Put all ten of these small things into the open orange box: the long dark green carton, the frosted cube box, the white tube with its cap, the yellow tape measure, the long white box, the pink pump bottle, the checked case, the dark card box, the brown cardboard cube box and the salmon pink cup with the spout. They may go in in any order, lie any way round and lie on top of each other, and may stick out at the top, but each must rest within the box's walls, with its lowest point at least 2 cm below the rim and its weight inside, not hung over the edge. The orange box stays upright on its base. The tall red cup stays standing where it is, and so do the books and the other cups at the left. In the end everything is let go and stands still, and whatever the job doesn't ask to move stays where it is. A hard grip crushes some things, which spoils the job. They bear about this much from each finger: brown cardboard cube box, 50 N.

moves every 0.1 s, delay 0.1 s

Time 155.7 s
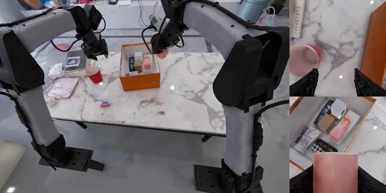C554 R507590383467584544583503556052 L435602391493594534598499522054

R475503516503531499490
R480507514504530499490
R484509514505529499490
R489513515506527498490
R493516515506526498490
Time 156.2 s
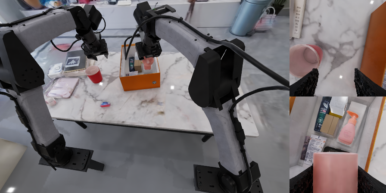C554 R493600383481587545595505530052 L435602391493594534598499522054

R498519516506522497490
R501520518507518497490
R504519519508513498490
R504517520510509498490
R504513519510506498490
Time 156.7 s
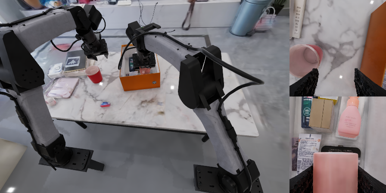C554 R491616382493591541599503512052 L435602391493594534598499522054

R502505521511505499490
R500500522512504500490
R500500521512504499490
R501500519511503499490
R501494519511503499490
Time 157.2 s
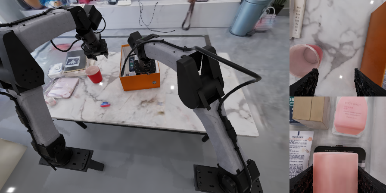C554 R491624382494591541599502510052 L435602391493594534598499522054

R501493519511503499490
R501493519511503499490
R502495518510503498490
R502496517510503498490
R502496517510503498490
